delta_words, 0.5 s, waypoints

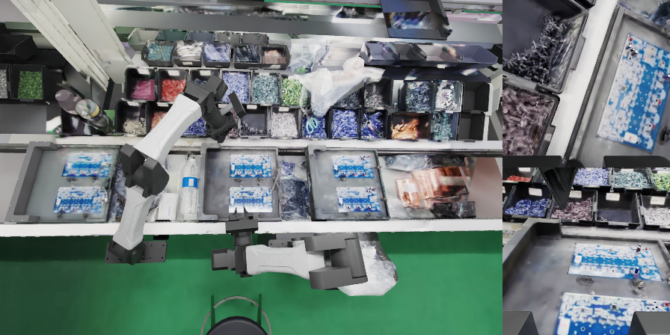R 10 798 99, -8 31 95, 100 -2 9, 24. L -68 765 353, 44 90 -7, 33 -23 -91, 3. Camera 956, 6 95 31, 100 -6 0

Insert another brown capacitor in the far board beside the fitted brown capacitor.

R right 6 up 2 away 4 tipaway 1 tipright 2 close 1 L right 11 up 47 near 38 tipnear 3 ccw 10 tipleft 1 close 3
